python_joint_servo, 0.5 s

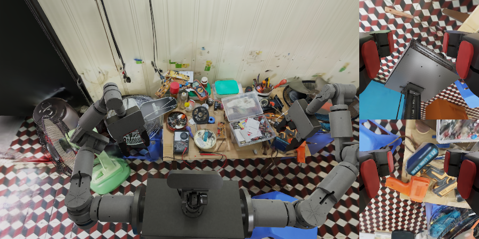R joints 3 42 25 -53 75 113 -102, 468 -571 153, 0 0 -100, 97 22 0, 106. L joints -158 -76 135 -91 -77 126 -101, 377 304 173, -16 -10 -98, 51 -86 0, 106. Camera -133 34 1333, 52 2 -85, 3 -100 -1
right.servo_j([0.058, 0.730, 0.430, -0.921, 1.303, 1.969, -1.772])
right.gripper.move(0.106)
left.servo_j([-2.758, -1.323, 2.361, -1.587, -1.349, 2.197, -1.755])
left.gripper.move(0.106)

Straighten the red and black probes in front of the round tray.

right.servo_j([0.046, 0.727, 0.429, -0.925, 1.307, 1.958, -1.774])
